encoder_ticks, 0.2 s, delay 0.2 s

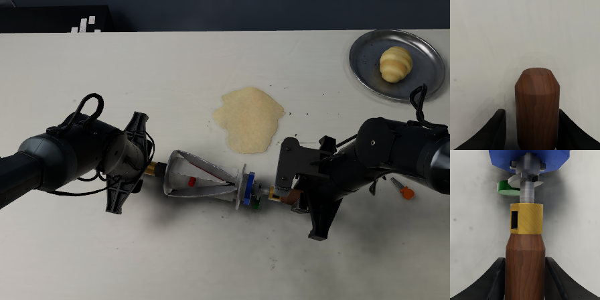R joints 32 108 -58 29 37 -77, 311 -106 42, 10 31 -95, 97 -22 3, 28. L joints -13 110 -61 5 28 -100, 376 171 30, 31 -5 -95, 92 -25 31, 38. Camera 66 22 640, 49 -1 -87, -1 -100 0
2410,3278,1389,2374,2470,1168,28,1905,3301,1357,2102,2362,911,38

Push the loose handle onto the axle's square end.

2349,3380,1251,2415,2697,1161,0,1904,3272,1425,2167,2249,841,38
